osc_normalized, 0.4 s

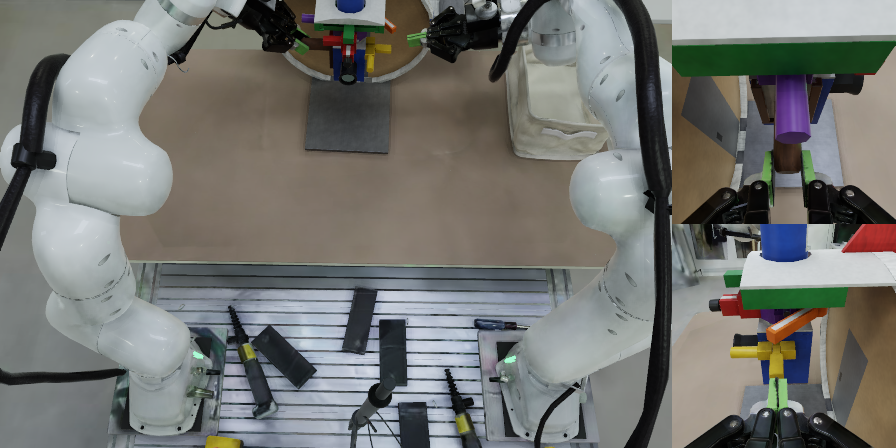R 574 -115 280, 5 96 -26, 100 -5 0, 0. L 598 115 244, -4 -74 -67, -100 5 1, 24. Camera -245 18 1165, 42 2 -91, 2 -100 -1

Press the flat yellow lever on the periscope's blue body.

[-0.004, -0.073, 0.007, 0.000, 0.000, 0.000, 1.00, 0.001, 0.001, -0.001, 0.002, 0.001, 0.002, -0.13]
